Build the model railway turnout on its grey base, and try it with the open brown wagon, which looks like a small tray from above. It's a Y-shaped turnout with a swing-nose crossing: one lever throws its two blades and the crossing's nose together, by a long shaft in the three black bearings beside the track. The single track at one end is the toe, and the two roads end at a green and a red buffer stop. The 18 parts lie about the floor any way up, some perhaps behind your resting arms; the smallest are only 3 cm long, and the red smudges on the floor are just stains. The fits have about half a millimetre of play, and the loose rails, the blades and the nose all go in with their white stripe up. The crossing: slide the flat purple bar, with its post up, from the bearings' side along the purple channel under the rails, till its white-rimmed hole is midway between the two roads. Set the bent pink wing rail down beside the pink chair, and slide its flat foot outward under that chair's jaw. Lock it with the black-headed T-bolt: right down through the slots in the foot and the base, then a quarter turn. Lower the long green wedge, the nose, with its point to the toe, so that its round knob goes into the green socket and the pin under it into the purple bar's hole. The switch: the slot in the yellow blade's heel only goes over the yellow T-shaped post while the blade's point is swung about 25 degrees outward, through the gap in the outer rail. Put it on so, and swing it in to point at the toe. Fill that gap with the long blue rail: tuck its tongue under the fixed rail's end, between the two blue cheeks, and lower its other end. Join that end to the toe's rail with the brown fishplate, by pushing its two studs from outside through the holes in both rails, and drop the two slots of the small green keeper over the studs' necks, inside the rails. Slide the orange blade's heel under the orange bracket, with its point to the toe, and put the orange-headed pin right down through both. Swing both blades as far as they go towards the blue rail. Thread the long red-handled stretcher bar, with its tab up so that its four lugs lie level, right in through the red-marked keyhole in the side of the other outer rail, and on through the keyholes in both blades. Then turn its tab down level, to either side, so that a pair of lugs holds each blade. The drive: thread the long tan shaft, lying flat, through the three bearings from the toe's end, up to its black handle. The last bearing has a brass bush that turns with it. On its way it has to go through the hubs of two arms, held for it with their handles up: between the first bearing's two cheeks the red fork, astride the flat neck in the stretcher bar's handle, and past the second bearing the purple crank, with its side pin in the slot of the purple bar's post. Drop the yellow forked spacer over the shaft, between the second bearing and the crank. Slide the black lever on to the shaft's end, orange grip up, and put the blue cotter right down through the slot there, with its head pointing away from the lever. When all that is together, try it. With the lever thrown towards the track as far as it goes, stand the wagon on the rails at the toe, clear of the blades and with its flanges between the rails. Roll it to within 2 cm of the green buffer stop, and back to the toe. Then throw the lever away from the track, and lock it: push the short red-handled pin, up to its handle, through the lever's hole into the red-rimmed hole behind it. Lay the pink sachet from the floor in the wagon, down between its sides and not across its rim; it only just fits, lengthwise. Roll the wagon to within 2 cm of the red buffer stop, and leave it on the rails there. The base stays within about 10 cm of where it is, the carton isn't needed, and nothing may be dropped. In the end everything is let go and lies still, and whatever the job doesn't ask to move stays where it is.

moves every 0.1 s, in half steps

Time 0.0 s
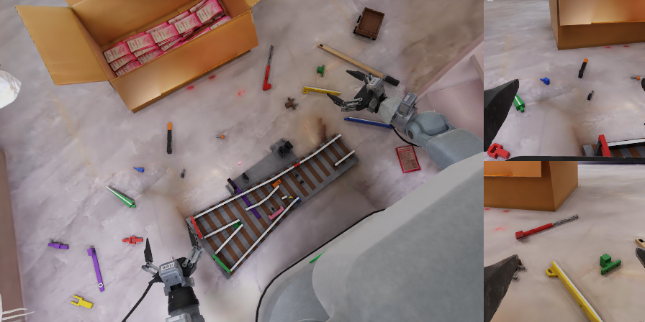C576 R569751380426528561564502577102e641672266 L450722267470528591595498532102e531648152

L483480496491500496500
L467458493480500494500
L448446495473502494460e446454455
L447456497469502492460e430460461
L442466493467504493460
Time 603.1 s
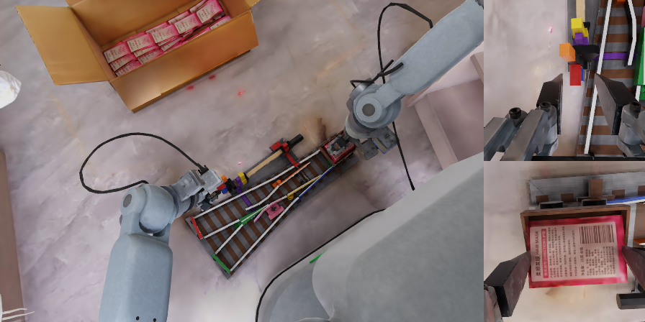C576 R571755327501600501419501441081e616608361 L480740296538587531559503420029e452645187

R499506497
R501504498
hold
hold
hold
R500500500500500500514
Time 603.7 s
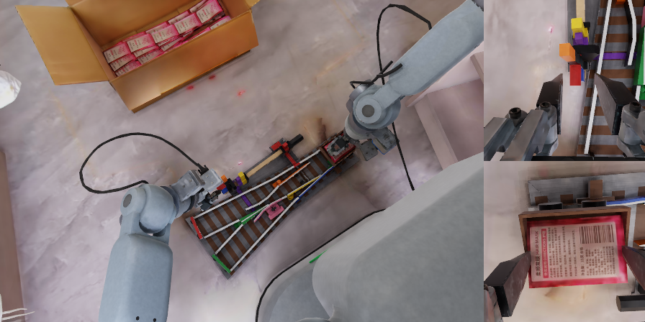C576 R571755327501600501419501441081e615608361 L480740296538587531559503420029e452645187

R500500500500500500512
R500480500500500500510
R500460500
R501448498
R502448497
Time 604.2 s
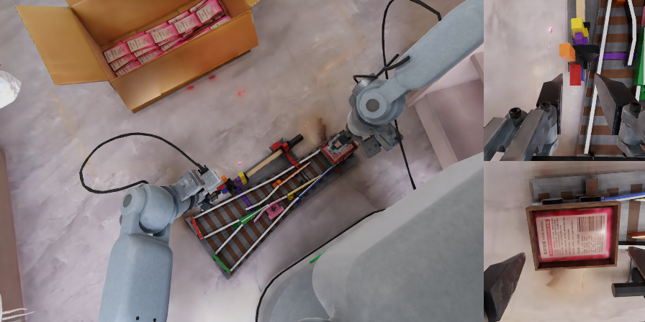C576 R571748327501600501419501441091e618604361 L480740296538587531559503420029e452645187

R502468497
R502488497
R505498496
R505500496
hold
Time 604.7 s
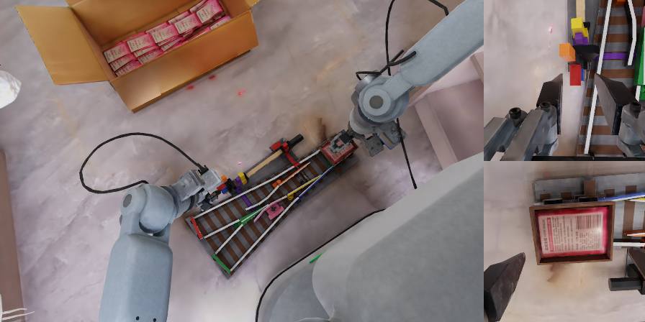C576 R571745327501600501419501441091e620602361 L480740296538587531559503420029e452645187

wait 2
R502500501501490503500 L471494505
R502500501500480507500 L441488510
R503500499499478509500 L416486515
R503500499499488504500 L443492511
R502500501501488506500 L446492510499498502532
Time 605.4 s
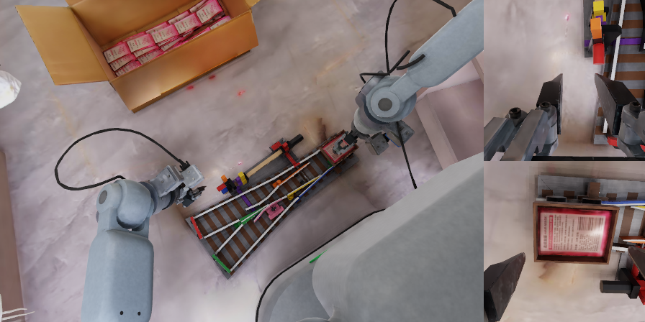C576 R571745327495600501428497431091e621600361 L469737298538587531559503419033e450643189

R499498502502480508500 L437488509500498500532
R504498498500478507500 L420486513502498501522
R503500499499486504500 L443492506499498502507
R502500501502488504500 L452494507
R499500502501486506500 L454492508
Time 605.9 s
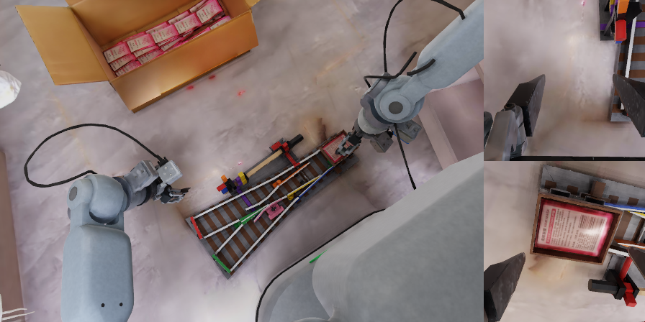C576 R571745327490599501440495420091e622598361 L456734299538587530559503419060e447642192

R501500498499488504500 L451494509
R502500501499490504500 L461494508
R502500501501492503500 L470496506
R502500501501494503500 L476496508
R499498502501494503500 L480498506
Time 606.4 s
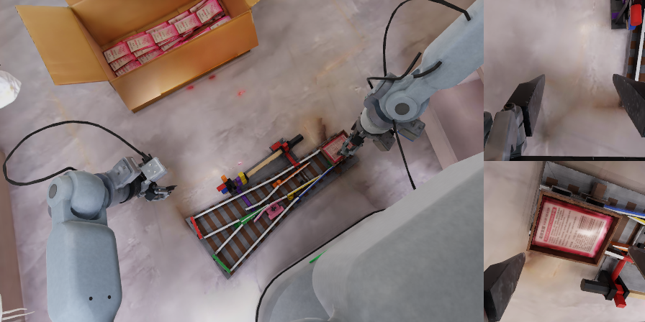C576 R571745327487599500446493416091e623597361 L448732301538587530559503419060e446641195

L488498504
R500500500501484506500 L493500503
R500500500502470511500
R506500502501466513500
R507500504501466513500
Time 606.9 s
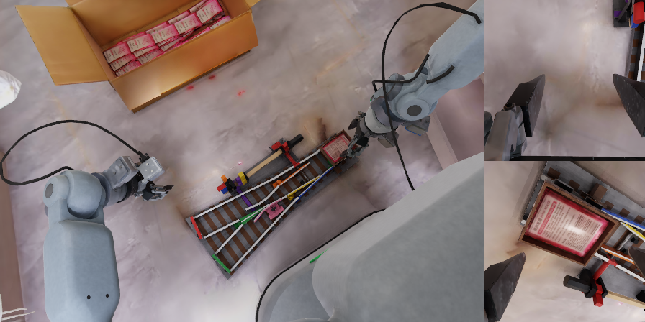C576 R571745327478598497467490406091e624595361 L447732301538587530559503419060e446641195

R506502509504468512500
R506502509504468512500
R506502506502466511500
R507502507502466511500
R505502508503466514500
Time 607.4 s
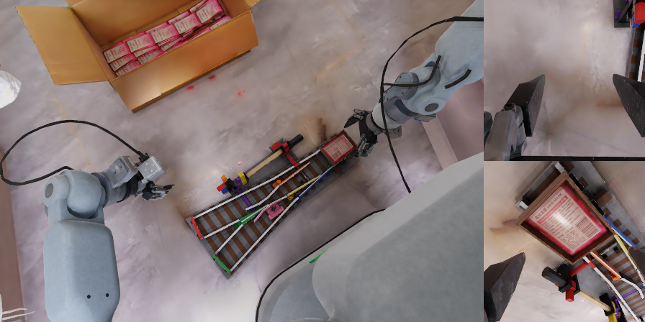C576 R571745327468594491499490400091e623592361 L447732301538587531559503420060e446641196

R506502509504466512500
R506502509502466511500
R503502507502466511500
R505502510504466512500 Le494490498
R505502508503466514500 Le494490498
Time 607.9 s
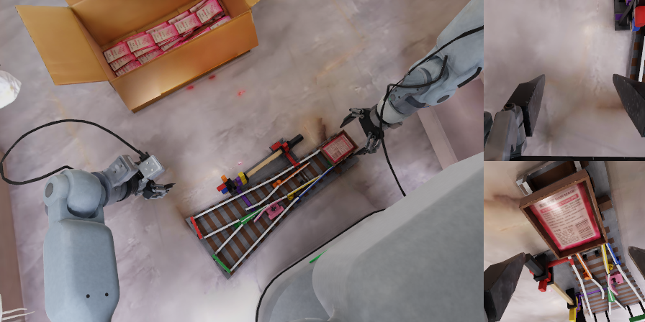C576 R572745327461590482531494405091e621590362 L447732302538587531559503420060e445641196

R506502509504466512500 L499502494
R506502509504466512500 L501502496
R506502506502466511500 L499502497
R506504509502466511500 L501502496
R503504507503480507500 L501502496
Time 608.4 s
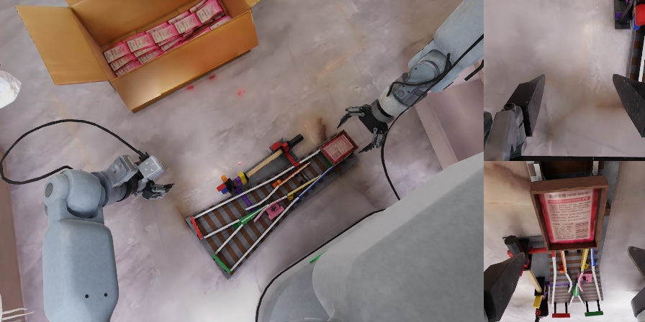C576 R573745328458586472557501418091e617591362 L447732301538587531559503420060e445641196

R503504507
L499502497
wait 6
R498516499
R495530497
R494522498
